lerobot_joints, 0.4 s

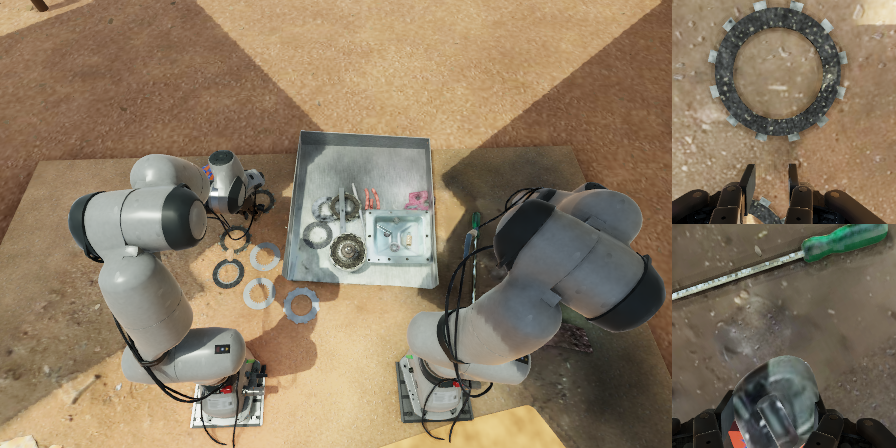R joints -18 4 -29 -144 3 147 -109, 313 -647 111, 0 0 -100, 86 -51 0, 65. L joints 3 21 -4 -133 4 154 6, 517 286 28, 0 0 -100, -20 -98 0, 31. Camera -93 -31 1139, 46 0 -89, -3 -100 -1
{"right_j1.pos": -18.2, "right_j2.pos": 3.6, "right_j3.pos": -28.8, "right_j4.pos": -144.3, "right_j5.pos": 2.6, "right_j6.pos": 147.3, "right_j7.pos": -108.8, "right_grip.pos": 73, "left_j1.pos": 2.9, "left_j2.pos": 21.4, "left_j3.pos": -4.4, "left_j4.pos": -133.2, "left_j5.pos": 3.8, "left_j6.pos": 154.2, "left_j7.pos": 6.4, "left_grip.pos": 35}

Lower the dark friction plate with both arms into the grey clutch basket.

{"right_j1.pos": -17.6, "right_j2.pos": 3.2, "right_j3.pos": -28.7, "right_j4.pos": -144.4, "right_j5.pos": 2.2, "right_j6.pos": 146.9, "right_j7.pos": -107.6, "right_grip.pos": 28, "left_j1.pos": 3.2, "left_j2.pos": 22.1, "left_j3.pos": -4.4, "left_j4.pos": -132.1, "left_j5.pos": 3.9, "left_j6.pos": 153.7, "left_j7.pos": 6.6, "left_grip.pos": 36}
